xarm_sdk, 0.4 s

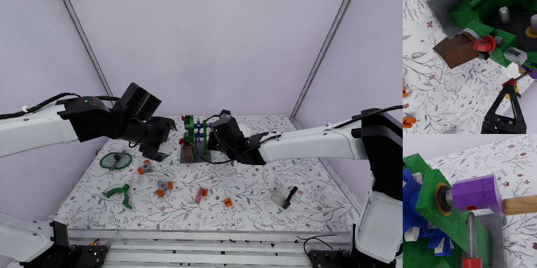R 386 -31 164, 82 30 -48, 13 -93 -34, 12. L 279 118 245, 50 -39 -77, 74 -28 62, 82. Camera -74 2 598, 74 3 -67, 2 -100 -2
right.set_servo_cartesian([385.9, -31.2, 163.6, -144.7, -53.8, -21.6])
right.set_gripper_position(106)
left.set_servo_cartesian([279.0, 118.3, 244.7, 141.3, 8.4, 62.8])
left.set_gripper_position(740)

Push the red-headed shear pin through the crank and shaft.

right.set_servo_cartesian([390.3, -32.9, 165.7, -144.8, -53.7, -21.8])
right.set_gripper_position(0)
left.set_gripper_position(739)
